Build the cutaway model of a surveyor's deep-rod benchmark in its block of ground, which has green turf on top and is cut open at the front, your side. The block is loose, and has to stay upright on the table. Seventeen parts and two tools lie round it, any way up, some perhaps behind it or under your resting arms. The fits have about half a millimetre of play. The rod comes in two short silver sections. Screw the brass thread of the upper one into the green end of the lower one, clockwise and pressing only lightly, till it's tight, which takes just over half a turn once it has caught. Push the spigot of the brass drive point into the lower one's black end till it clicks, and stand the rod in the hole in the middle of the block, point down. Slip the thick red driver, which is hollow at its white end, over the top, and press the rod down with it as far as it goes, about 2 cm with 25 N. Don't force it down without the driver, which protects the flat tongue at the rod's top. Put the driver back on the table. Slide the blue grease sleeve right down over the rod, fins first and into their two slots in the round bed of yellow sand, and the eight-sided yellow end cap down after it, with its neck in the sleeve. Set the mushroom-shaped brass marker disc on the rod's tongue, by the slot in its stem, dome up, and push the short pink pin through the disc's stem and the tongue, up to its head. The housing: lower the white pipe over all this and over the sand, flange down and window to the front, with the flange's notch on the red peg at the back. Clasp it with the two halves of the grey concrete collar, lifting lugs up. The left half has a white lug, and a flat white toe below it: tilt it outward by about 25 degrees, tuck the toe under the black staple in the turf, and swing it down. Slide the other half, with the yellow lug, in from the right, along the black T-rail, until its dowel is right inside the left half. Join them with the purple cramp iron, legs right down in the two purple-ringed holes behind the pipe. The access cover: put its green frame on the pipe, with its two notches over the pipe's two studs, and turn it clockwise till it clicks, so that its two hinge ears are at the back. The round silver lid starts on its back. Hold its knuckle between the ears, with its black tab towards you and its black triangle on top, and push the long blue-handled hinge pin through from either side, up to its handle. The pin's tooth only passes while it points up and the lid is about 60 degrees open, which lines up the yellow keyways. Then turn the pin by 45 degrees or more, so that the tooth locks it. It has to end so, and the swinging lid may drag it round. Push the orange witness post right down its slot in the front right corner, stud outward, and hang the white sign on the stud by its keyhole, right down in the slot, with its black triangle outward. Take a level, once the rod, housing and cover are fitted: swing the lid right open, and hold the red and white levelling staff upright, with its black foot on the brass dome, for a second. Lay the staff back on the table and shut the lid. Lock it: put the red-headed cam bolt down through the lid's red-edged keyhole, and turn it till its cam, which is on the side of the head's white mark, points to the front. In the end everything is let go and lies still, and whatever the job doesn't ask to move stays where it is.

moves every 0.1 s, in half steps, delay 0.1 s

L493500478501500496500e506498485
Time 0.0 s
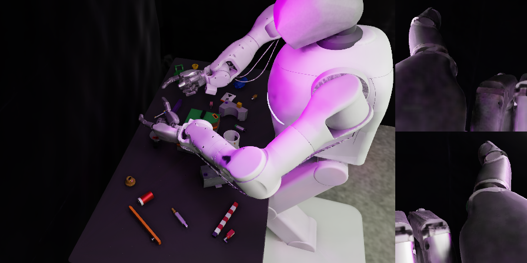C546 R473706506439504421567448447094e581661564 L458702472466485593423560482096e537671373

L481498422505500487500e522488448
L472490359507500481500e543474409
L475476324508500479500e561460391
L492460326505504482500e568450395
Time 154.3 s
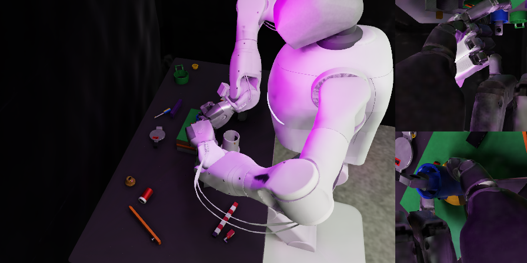C546 R500721477430550551557496582030e549634534 L505705444501575566441447561043e553645342

R503508499
R503504499
hold
hold
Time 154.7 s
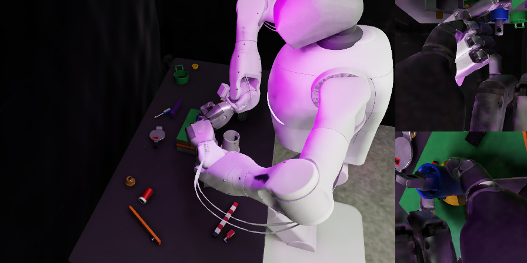C546 R500722477430550551557497582030e549634534 L505705444501575566441447561043e553645342

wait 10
R503504499501500498514
R503504499501500498506
R502504501499500497521
R500500500498500499515
R500500500500500500508
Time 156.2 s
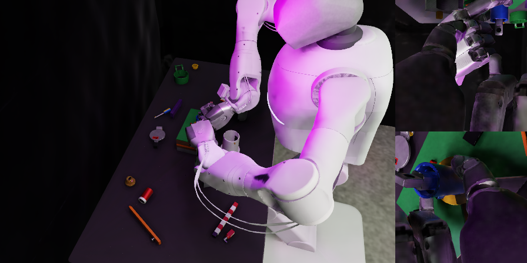C546 R500722477430551550557496582042e549634534 L505705444501575566441447561043e553645342

hold
R500486500
R500474500
R499472502
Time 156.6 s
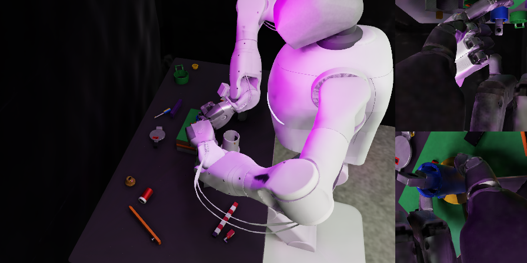C546 R500721477430551550557496582046e549633534 L505705444501575566441447561043e553645342

R499472502
R500472500
R500472500
R500472500
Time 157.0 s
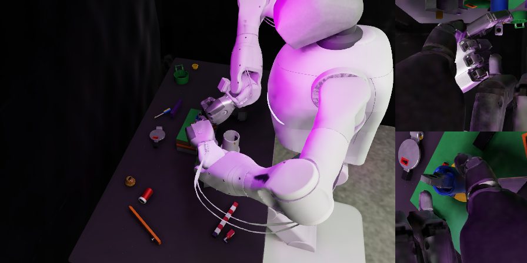C546 R500715477430551550557496582046e550629535 L505705444501575566441447561043e553645342

R497472501
R497472501
R500470500
R500470500
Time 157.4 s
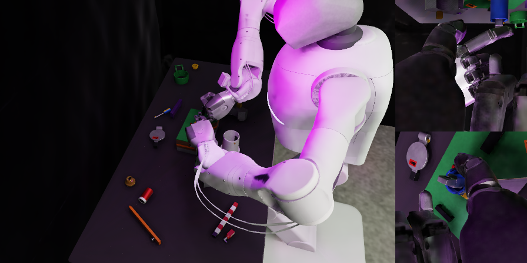C546 R500709477430551550557496582046e551625537 L505705444501575566441447561043e553645342

R500474500
R500488500
hold
hold
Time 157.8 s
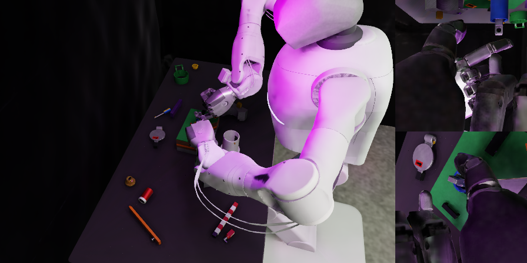C546 R500705477430551550557496582046e552622538 L505705444501575566441447561043e553645342

hold
R495500502496504499500e500504504
R475500510486514497500e505518515
R451502522472530494500e510538530
R432508543461546489500e517554541
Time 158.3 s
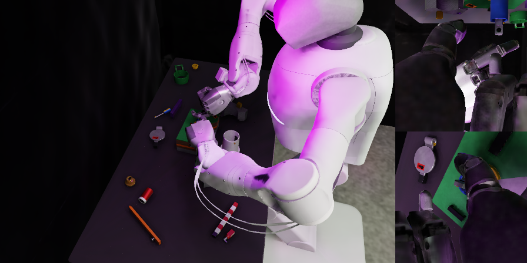C546 R496705478435556552563501577046e553625540 L505705444501575566441447561043e553645342

R419514572450558485500e526566550
R413522610444570485500e538574557
R419534655439580485500e550578560
R436548700439588487500e563576560
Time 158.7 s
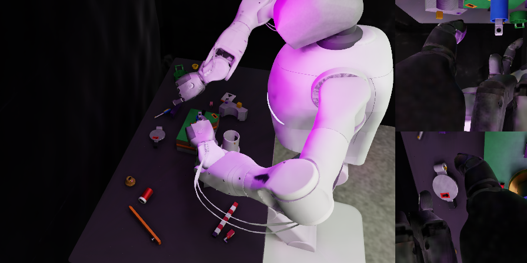C546 R479708498467581548592516536046e559639551 L505705444501575566441447561043e553645342

R464560741442592489500e572570558
R499568765447594493500e578560553
R536568777454594497500e580548548
R568562772463588503500e579536541
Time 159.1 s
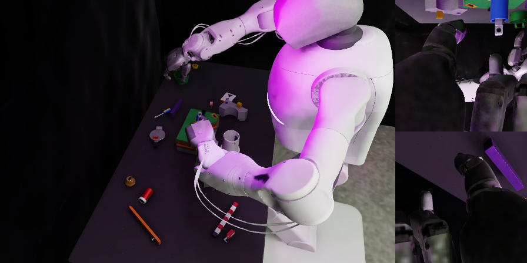C546 R474721550498598520592509462046e574653562 L505705444501575566441447561043e553645342

R589550748473578505500e573524534
R594536707481564506500e561516525
R580522650489548506500e545508517
R551510586495528502500e526504510
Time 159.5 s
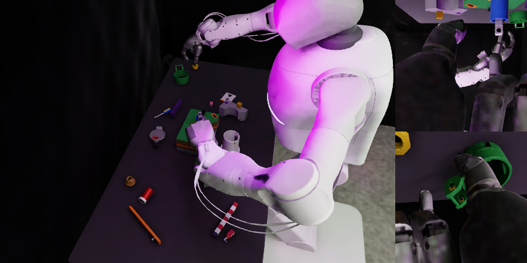C546 R492731598500600501559501419046e588658569 L505705444501575566441447561043e553645342

R519502533497510501500e509502504
R502500505
hold
hold
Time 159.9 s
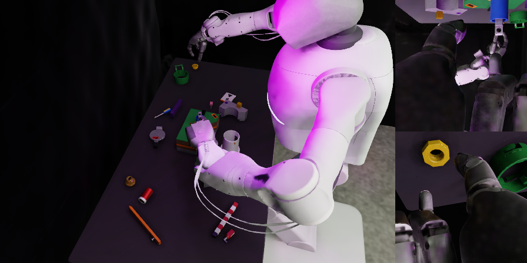C546 R497732605499600499552499415046e591659570 L505705444501575566441447561043e553645342

hold
R499516502e495508496
R499544502e486520486
R501550498e485522484
R500526496e493512491
R499506497
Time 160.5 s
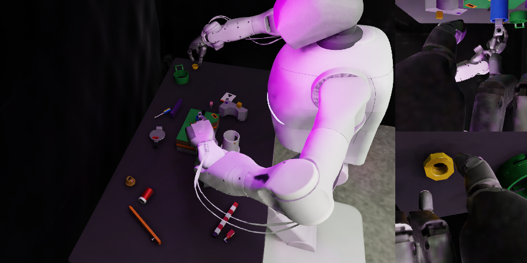C546 R497739605499600499552499415046e589662568 L505705444501575566441447561043e553645342

hold
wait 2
R497510501
R493522502503498499500
R494522500
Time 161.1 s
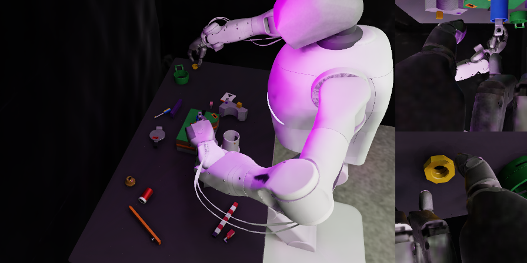C546 R496741606499600499552500415046e588663567 L505705444501575566441447561043e553645342

R494522498
R496524500
R496516499
R498506499500500500489
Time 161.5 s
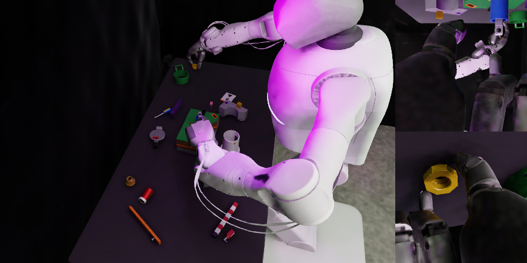C546 R495746606500600500553500415046e584665564 L505705444501575566441447561043e553645342

R498504499500500500489
R500502500500500500492
hold
R500500500500500500465
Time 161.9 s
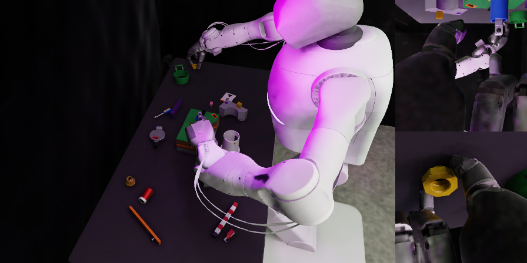C546 R495746606500600500553500415035e584665563 L505705444501575566441447561043e553645342

R500500500500500500466
R500500500500500500471
R500500500500500500471
R500500500500500500471
R500488500
R500476500
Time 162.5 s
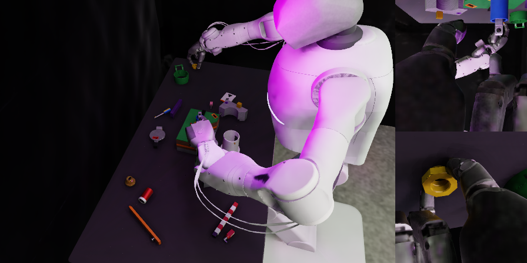C546 R495746606500600500553500415031e584665564 L505705444501575566441447561043e553645342

R501472503
R502472501
R502472501
R501472503
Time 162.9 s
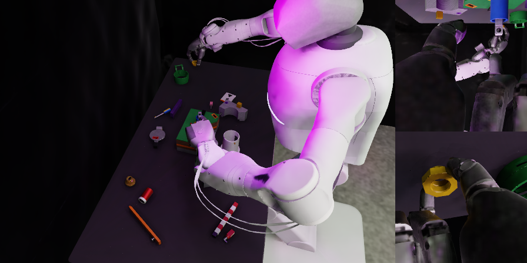C546 R495740606500600500553500415031e586663566 L505705444501575566441447561043e553645342

R499472502
R500478500
R502490501
hold
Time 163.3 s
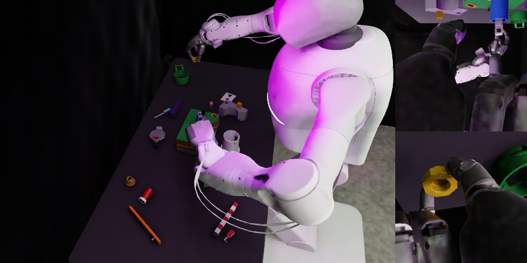C546 R495735606500600500553500415031e588661568 L505705444501575566441447561043e553645342

hold
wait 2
R481490471497490501490e494498498
R436464399492464505490e482492495
R392424305488432510490e468484490
